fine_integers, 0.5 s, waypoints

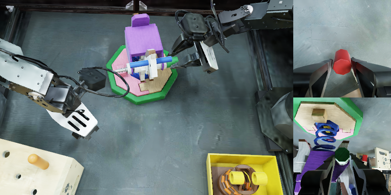R 123 -103 139, -11 73 -67, -97 -23 -9, 26. L -63 130 84, -3 -17 -99, -61 -78 15, 28. Camera -261 -11 699, 44 -4 -90, 1 -100 5
12274,-10332,13900,-19528,14787,7750,2582,-6284,13015,8397,28088,-9661,401,2754

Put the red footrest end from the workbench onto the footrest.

12278,-10350,13881,-19531,14770,7753,0,-4763,13976,9156,27367,-7504,602,0
